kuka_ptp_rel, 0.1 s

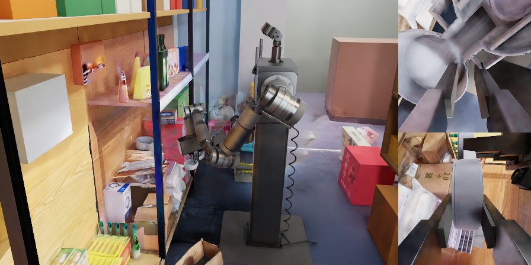R joints 111 -59 -147 -113 -6 31 -51, 362 -77 380, 73 62 -28, 18 22 96, 22. L joints -119 -105 150 -89 -31 105 -13, 381 5 369, -12 -21 -97, -85 -48 21, 15. Camera 132 1705 1155, 13 -93 -34, -99 -14 0

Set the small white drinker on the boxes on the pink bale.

R: PTP_REL {A1 0.00, A2 0.00, A3 0.00, A4 0.00, A5 0.07, A6 -0.01, A7 0.00}
R: GRIP(11.9)
L: PTP_REL {A1 -0.67, A2 0.03, A3 -0.58, A4 -1.01, A5 -0.68, A6 1.22, A7 -0.33}
L: GRIP(13.8)
